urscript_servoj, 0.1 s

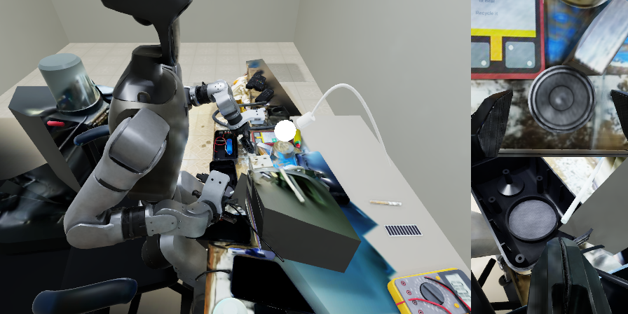R joints 31 -16 7 -41 -15 19 55, 134 -57 41, 42 71 -56, 86 -51 1, 0. L joints -9 42 4 -24 -100 72 59, 236 179 27, 46 -7 -89, -1 -100 8, 76. Camera 126 -465 577, 6 73 -68, 100 -8 1
servoj([0.5422, -0.2815, 0.1265, -0.7128, -0.2701, 0.3252, 0.9562]) # right
rq_move(255) # right
servoj([-0.1487, 0.7342, 0.0691, -0.4196, -1.7522, 1.2559, 1.0287]) # left
rq_move(20) # left

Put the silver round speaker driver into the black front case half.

servoj([0.5318, -0.2772, 0.1312, -0.6440, -0.2676, 0.2852, 0.9412]) # right
servoj([-0.1504, 0.7180, 0.0517, -0.3954, -1.7064, 1.2575, 0.9969]) # left
rq_move(41) # left
